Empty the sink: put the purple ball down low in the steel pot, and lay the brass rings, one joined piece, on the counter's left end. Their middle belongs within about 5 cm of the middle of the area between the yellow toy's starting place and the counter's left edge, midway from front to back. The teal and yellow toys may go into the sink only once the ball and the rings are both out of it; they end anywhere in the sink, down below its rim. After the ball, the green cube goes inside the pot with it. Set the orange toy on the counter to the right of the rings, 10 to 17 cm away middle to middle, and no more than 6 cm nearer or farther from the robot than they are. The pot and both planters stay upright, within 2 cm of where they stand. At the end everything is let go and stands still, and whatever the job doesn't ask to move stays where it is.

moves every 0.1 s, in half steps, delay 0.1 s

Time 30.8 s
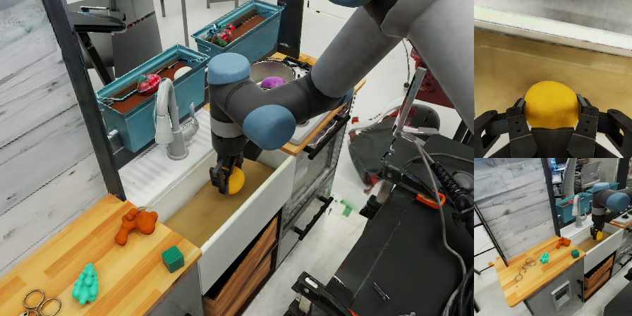C545 R497677409500600500455500411054

R500534500
R500534500
R500536500
R500522500
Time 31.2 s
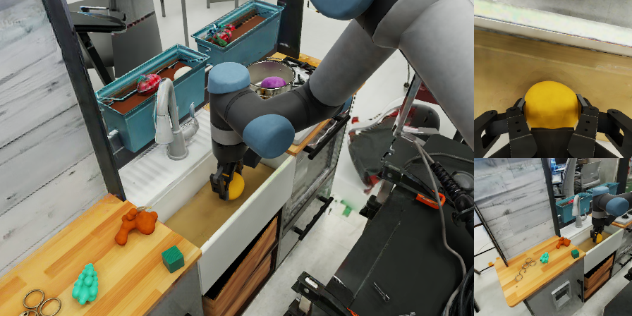C545 R497683409500600500455500411054

R500510500
R500498500500500500528
R500496500500500500528
R500496500500500500528
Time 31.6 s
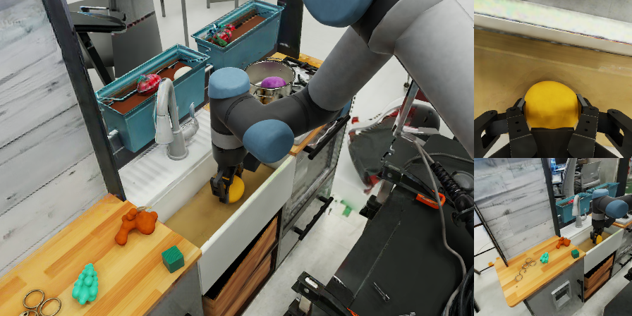C545 R497685409500600500455500411057

R500498500500500500522
R500454500500500500509
R500408500
R486398472500506500500
